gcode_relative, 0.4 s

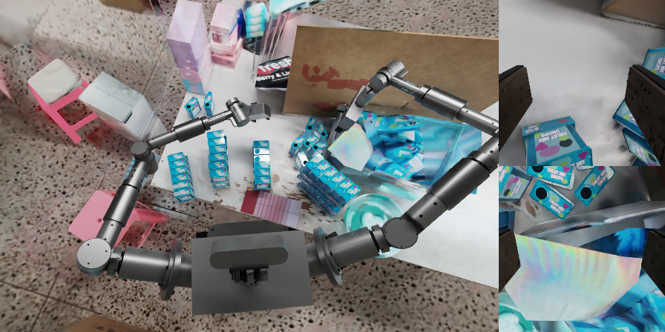R 479 -427 287, 3 5 -100, 80 -60 0, 78. L 586 -102 164, 21 -41 -89, -11 -91 39, 60. Camera -4 -3 1340, 29 -2 -96, -8 -100 0

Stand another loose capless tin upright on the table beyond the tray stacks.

T2 G91 G1 X-125.0 Y-98.3 Z-4.1 A-5.7 B14.9 C5.7 S59.4
